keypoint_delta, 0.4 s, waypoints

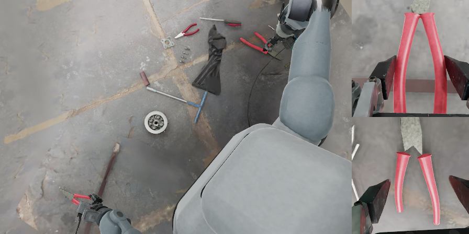R 456 1273 584, -7 100 5, -63 -1 -77, 75. L -395 1271 -165, -59 80 15, 29 4 96, 59. Camera 1332, 0 98 17, 100 0 0

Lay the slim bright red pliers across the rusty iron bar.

R503513504503499506499501498 L500507501488498462512501540
